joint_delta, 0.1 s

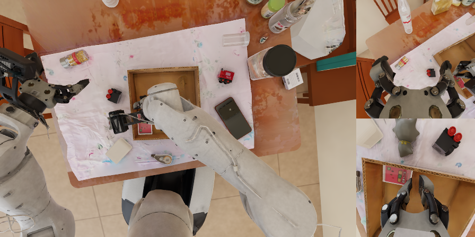R joints -13 -97 -13 -51 -33 -48 36, 367 165 50, -20 41 -89, 91 42 -1, 16. L joints 87 -74 -112 -118 58 -25 -64, 459 353 213, 79 -19 -58, -25 -97 -3, 120. Camera 444 44 706, -13 -2 -99, 18 -98 0

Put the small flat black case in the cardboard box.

R516498486497512504498499
